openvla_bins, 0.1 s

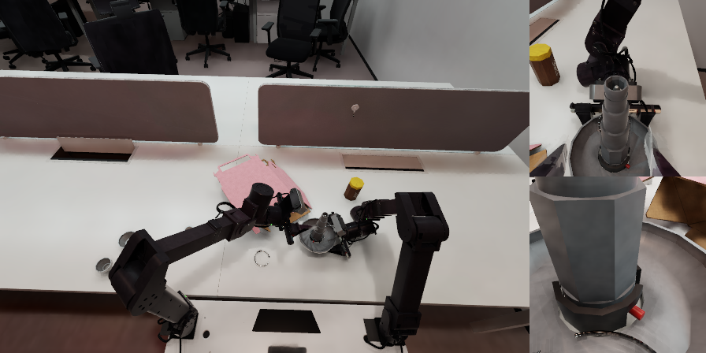R 199 229 849, -95 30 11, -16 -75 64, 73. L 127 130 720, 91 14 38, 15 75 -64, 56. Camera 817, 2 -64 -77

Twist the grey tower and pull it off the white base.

128 128 128 128 128 128 173 128 128 128 128 128 128 161
